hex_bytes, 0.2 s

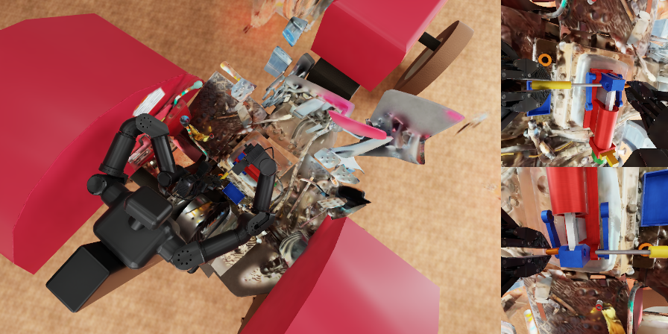R 2 1400 309, -6 95 31, -70 -26 67, 11. L -163 1397 146, 51 84 20, 70 -27 -67, 16. Camera 1586, 0 99 15, 100 0 0

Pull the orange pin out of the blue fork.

7DE80C7C1800800800FFF800800800800800800FFF
